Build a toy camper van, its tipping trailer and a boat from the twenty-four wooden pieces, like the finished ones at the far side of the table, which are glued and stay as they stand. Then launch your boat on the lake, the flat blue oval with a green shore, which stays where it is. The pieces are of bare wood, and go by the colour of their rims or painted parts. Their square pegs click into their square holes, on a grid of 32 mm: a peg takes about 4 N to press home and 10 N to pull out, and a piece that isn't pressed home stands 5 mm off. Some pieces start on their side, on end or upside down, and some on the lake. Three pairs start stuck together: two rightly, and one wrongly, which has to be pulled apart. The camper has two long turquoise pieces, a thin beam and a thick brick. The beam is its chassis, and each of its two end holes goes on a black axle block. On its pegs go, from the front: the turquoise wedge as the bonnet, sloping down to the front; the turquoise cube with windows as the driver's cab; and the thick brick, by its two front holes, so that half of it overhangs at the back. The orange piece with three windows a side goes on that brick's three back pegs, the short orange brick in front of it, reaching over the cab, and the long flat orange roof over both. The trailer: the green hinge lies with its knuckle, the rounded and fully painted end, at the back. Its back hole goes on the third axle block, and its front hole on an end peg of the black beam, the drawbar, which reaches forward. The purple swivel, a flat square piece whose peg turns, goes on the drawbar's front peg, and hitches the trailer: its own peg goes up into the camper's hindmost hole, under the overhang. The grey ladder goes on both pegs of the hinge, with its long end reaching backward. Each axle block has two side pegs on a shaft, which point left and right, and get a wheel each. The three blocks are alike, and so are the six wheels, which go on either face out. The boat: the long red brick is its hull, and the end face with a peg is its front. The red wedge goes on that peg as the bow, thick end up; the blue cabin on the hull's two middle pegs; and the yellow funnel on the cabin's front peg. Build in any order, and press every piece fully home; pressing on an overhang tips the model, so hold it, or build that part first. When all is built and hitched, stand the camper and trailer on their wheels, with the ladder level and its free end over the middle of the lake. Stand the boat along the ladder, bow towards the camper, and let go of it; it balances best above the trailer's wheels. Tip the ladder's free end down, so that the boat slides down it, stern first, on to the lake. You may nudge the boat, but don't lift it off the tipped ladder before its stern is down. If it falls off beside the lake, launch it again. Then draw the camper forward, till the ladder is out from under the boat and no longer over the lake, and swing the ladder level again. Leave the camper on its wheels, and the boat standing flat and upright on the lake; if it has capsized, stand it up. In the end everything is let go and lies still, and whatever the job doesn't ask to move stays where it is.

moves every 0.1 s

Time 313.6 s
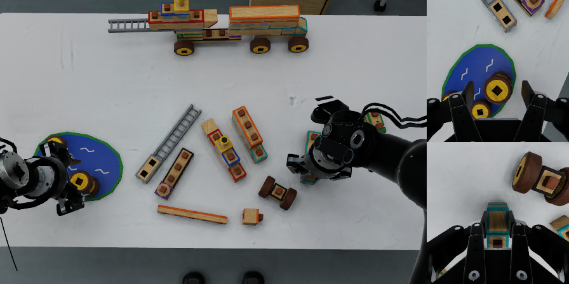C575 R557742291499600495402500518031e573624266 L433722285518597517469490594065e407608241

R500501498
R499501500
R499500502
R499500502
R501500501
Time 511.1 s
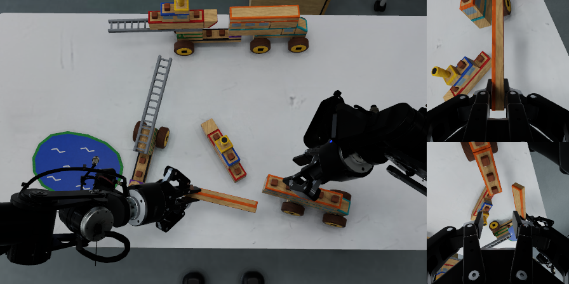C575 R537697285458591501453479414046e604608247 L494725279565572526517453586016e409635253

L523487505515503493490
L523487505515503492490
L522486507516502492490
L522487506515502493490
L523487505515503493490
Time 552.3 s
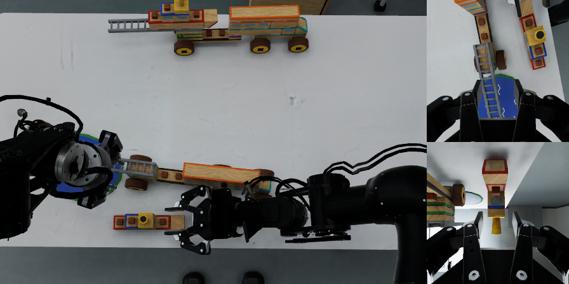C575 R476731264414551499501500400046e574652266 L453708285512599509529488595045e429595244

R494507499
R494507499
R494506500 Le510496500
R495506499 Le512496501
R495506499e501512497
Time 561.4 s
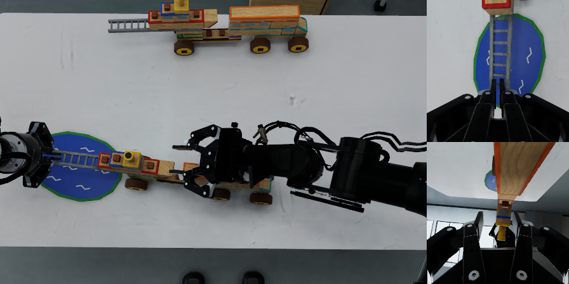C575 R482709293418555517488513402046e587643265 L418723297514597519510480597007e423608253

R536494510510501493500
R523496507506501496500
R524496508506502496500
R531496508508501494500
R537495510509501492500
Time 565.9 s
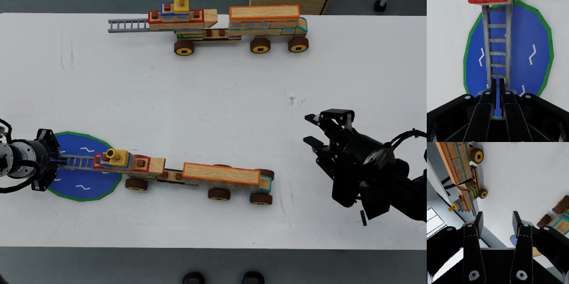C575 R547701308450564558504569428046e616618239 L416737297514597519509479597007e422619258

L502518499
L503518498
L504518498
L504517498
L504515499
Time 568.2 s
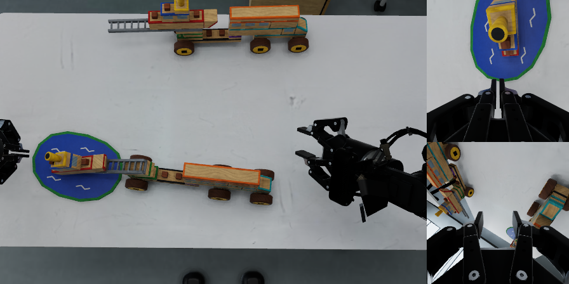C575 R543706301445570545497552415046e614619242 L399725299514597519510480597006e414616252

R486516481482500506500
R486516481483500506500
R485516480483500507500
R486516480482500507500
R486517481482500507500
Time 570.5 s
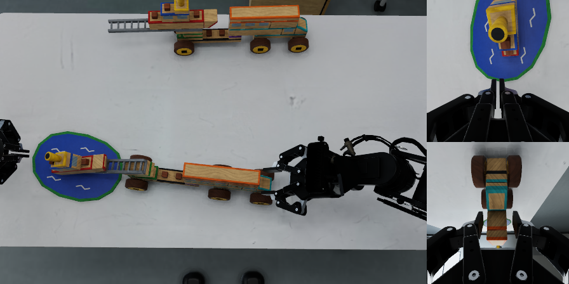C575 R527725285430571508489500401046e605632255 L399725299514597519510480597006e414616252

R484514502500500501500
R485514500
R489511500
R493507501
R495505500
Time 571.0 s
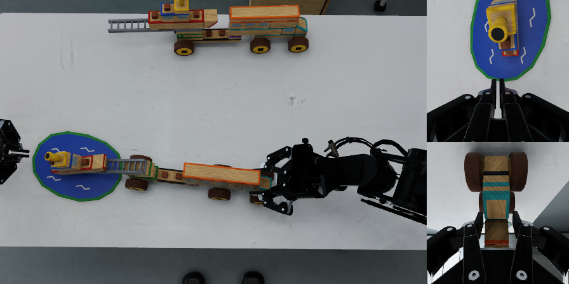C575 R522730285430571507490500401046e601636258 L399725299514597519510480597006e414616252

R497502500500500500460
R498500500500499500460
R499500501500500500467
R500500500500500500469
R500500500500500500469
R500500500500500500469
R504500500
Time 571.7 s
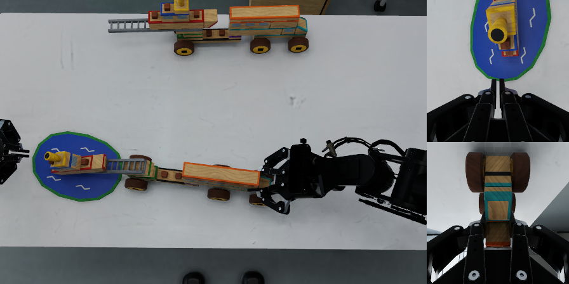C575 R521731285430571507490500401032e601637258 L399725299514597519510480597006e414616252

R508500499
R516499499
R521500498
R526500497
R530500497
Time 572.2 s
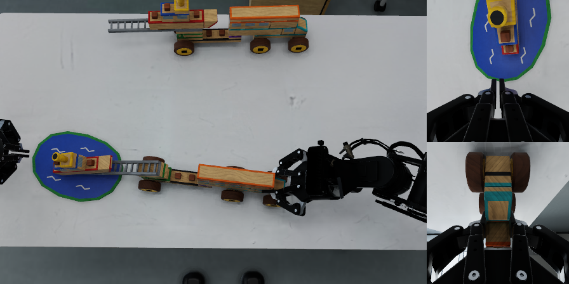C575 R530731284430571507490500400032e605635255 L399725299514597519510480597006e414616252

R533500497
R533500498
R533500498
R533500498
R532500498
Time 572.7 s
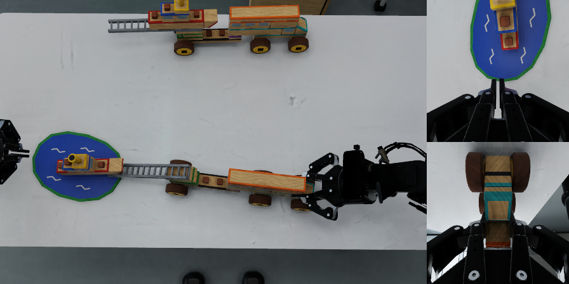C575 R546731282430571507490500400032e612634249 L399725299514597519510480597006e414616252

R529501498
R521501499
R518500499
R517500499
R515501499
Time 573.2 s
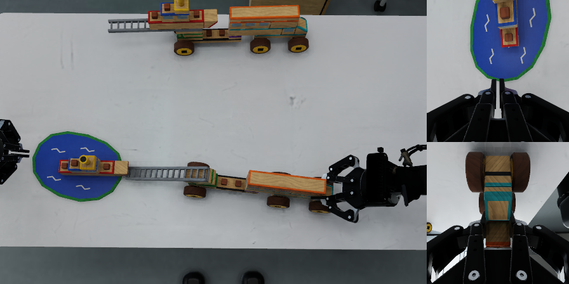C575 R556731281430571507490500400032e615633246 L399725299514597519510480597006e414616252

R512501499
R511500499
R509500499
R508501499
R509501499e499499501
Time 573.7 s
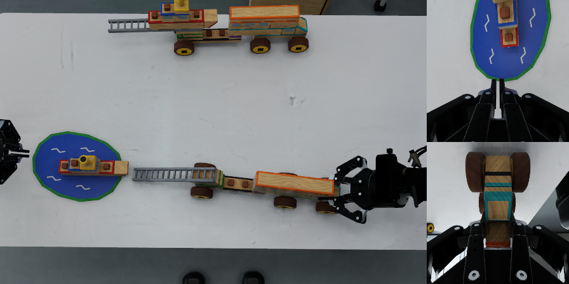C575 R559731281430571507490500401032e616633244 L399725299514597519510480597006e414616252

R510501499
R507501499
R504501500
R503501500
R503501500
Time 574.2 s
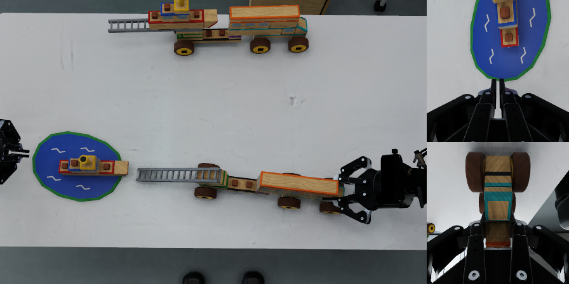C575 R561731281430571507490500401032e616633245 L399725299514597519510480597006e414616252

R502500500
R502500500
R502501499
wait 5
L514495499499500499500
L529490497498500499500
L525492499
L525491499499501499500
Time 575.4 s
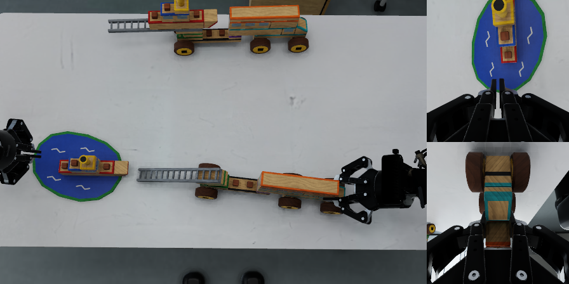C575 R562731281430571507490500401032e616633244 L408722298515597517509482598006e417611251

L530489498498500499500
L536487498498501499500
L525491499
L524491498498501500500
L530490497498501499500e520487502
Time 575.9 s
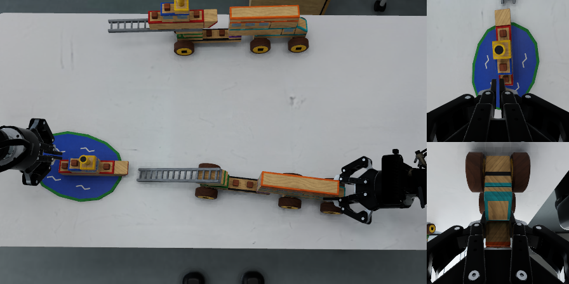C575 R562731281430571507490500401032e616633244 L422717296517598513508485599006e423605250

L536487498498502499500e523486501
L523492498
L524492499499501500500
L530491497498500499500
L536489497498501499500
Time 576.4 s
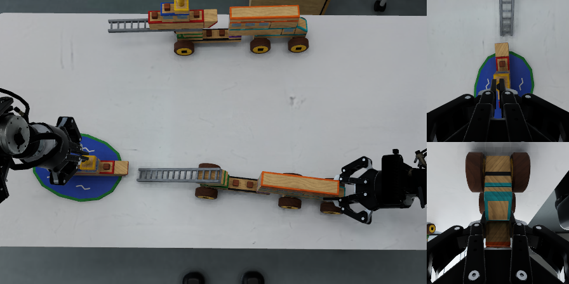C575 R562731281430571507490500401032e616633244 L437712295518598510508488599006e431600250

L524492497
L525495497499502500500
L532496497498501499500
L537496496497501499500
L524498497
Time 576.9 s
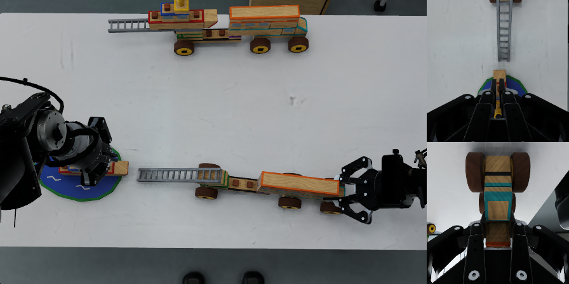C575 R562731281430571507490500401032e616633244 L452710293520598507509491599006e438597250

L525501497499502500500
L531503496498501499500
L537504496497501499500
L524503497
L524504497
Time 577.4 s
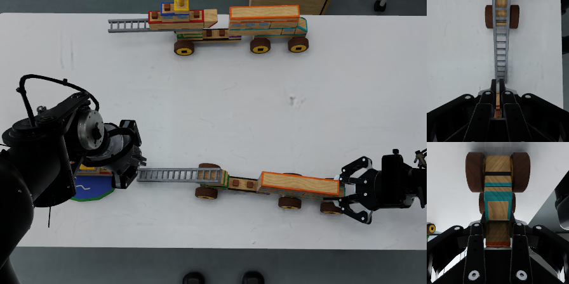C575 R562731281430571507490500401032e616633244 L466711292521598504509494599006e445598252

L530506497498501499500
L537507495497502499500
L524505497
L524505496499501500500e502507506
L530506497498500499500e501511508
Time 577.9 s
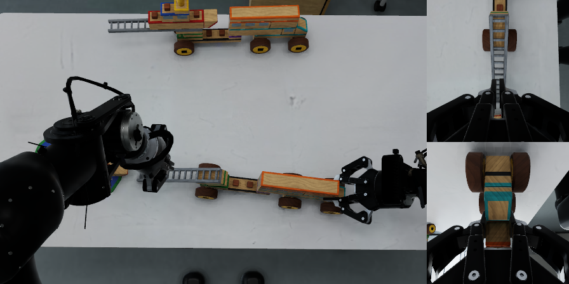C575 R562731281430571507490500401032e616633244 L481713290522598500510497599006e451601254

L535506496497500498500
L525505497
L519507497
L517509498e496513509
L516510498499501499500e492515510
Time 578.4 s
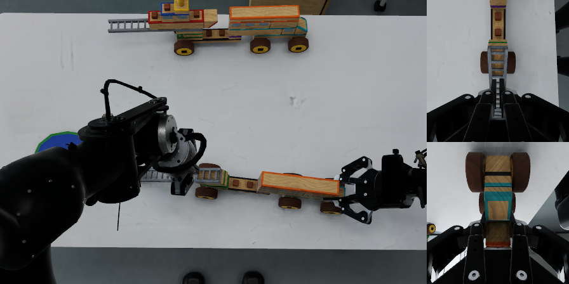C575 R562731281430571507490500401032e616633244 L492716288523597498511500599006e453606257

L514507499
L509506499
L509505498
L507505499e495510506
L507505499e492511506
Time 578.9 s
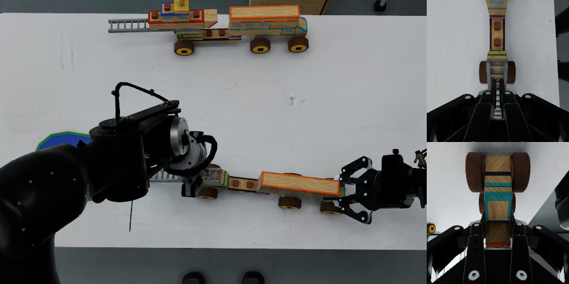C575 R562731281430571507490500401032e616633244 L497719287524597497511500599006e453610260

L507504500
L507504500499500500500
L505503500
L502502499e495506503
Le493504502
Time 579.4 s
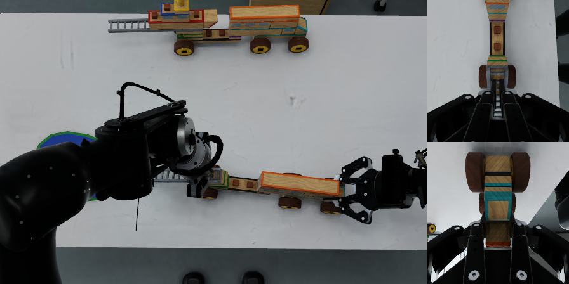C575 R562731281430571507490500401032e616633244 L499720287524597497511501599006e452613261

hold
hold
hold
L503504500
L506509500
L508509498
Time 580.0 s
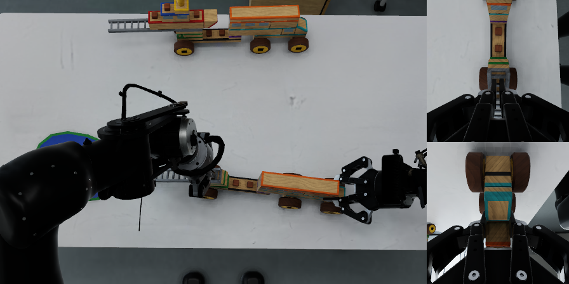C575 R562731281430571507490500401032e616633244 L500722288524597497510501599006e452615262

L509507498e499511504
L509506498e498512505
L509507498
L508506499
L507505499
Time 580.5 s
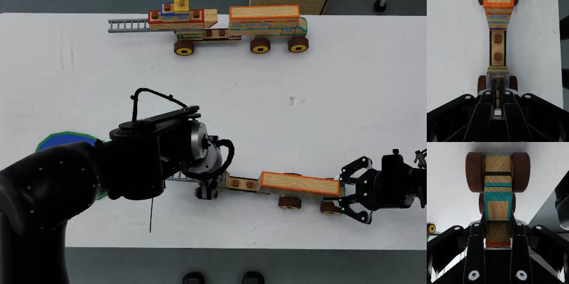C575 R562731281430571507490500401032e616633244 L504725287524597497511501599006e453619263

L504503499
L504503499
L506504499e499508503
L505503499e497508503
L502504499
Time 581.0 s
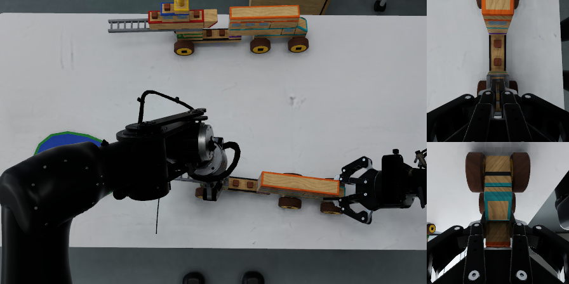C575 R562731281430571507490500401032e616633244 L506726287524597497511501599006e453621264

L500505500
L499504500
L499503500
L499503499
L499503499
L498503500
L498503500
L498503499
L498503499
L498503500
L498503500
L498503499
L498503499
L498503500
R500500500500500500516 L497490500
R500500500500500500516 L497477500
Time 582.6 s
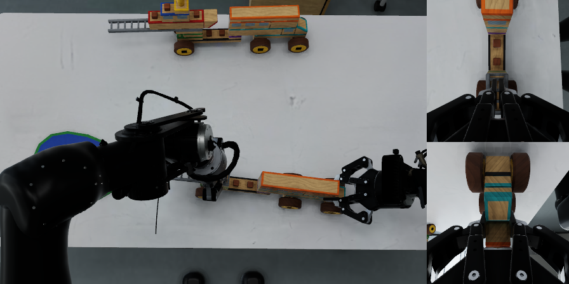C575 R562731280430571507490500401038e616633244 L506724286524597496511501599005e452620264

R500500500500500500513 L488471504502498500500
R498499501 L478473507504497499500
R498499501 L477478507504497499500
L475481508504496499500
L471482508505495500500
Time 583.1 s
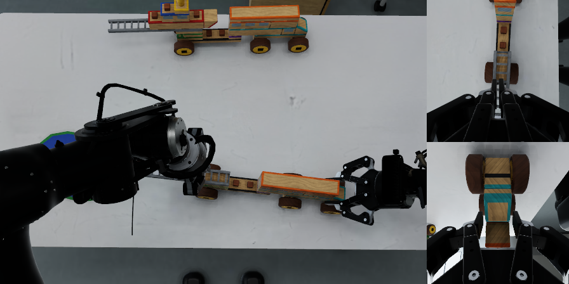C575 R562731281430571507490500401046e616633244 L496713289525597503505495600005e442610259

L471483508504496500500e481481486
R508491499 L472482507504496499500e482481485
R516483499 L470482508505496500500
R519481501501500500500 L472483508505496500500
R520481502505497497500 L485490505503497499500
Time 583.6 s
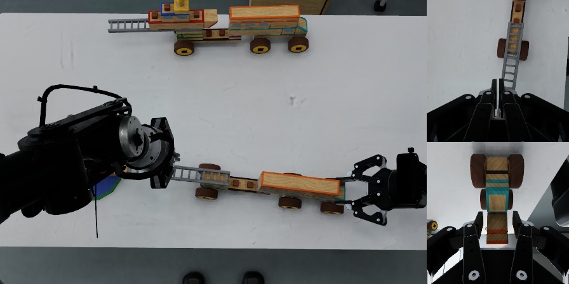C575 R568725280430572507491501400046e618629240 L482705293525596512498488599005e433603253

R520481504508495495500 L496496502
R516482504508496496500
R511487502506497497500
R509489502505497497500
R508490503505497497500 Le506496499
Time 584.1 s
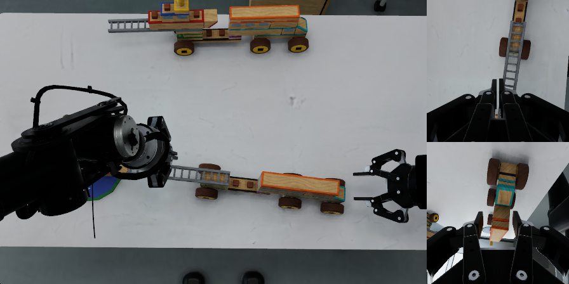C575 R574718281435575511499513401046e621624234 L481705293526596513497488599005e432602252

R508492502505498497500 Le506496499
R506494501504498498500
R505494502503498498500e498492499
R505494501503498498500e498491499
R504494502504497498500
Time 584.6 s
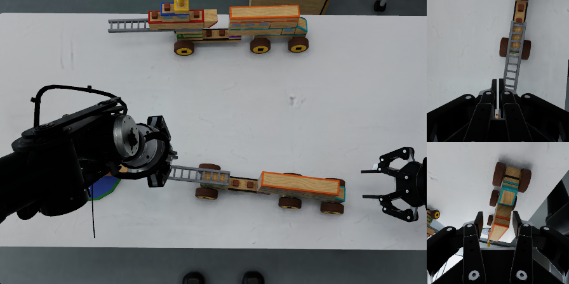C575 R577715282438577513504520402046e621621232 L481705293525596513497487599005e433601252

R504495501503498499500
R502497501
R501499499
hold
hold
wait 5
